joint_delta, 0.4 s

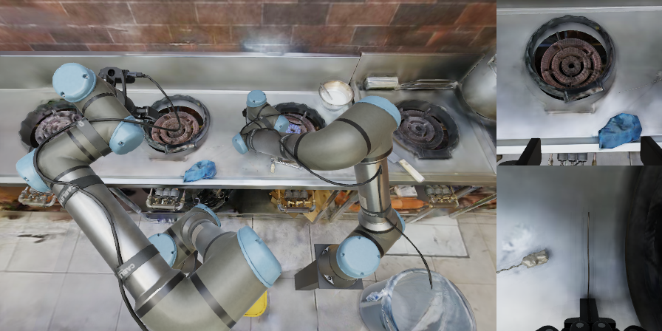R joints -48 -122 -98 -50 92 31, 549 9 13, 0 0 -100, 18 -98 0, 1. L joints -46 -54 -111 -85 73 41, 374 376 416, 45 0 -89, -1 -100 0, 88. Camera -144 24 1051, 48 1 -87, 1 -100 0

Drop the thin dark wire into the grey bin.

R500513506481500500499
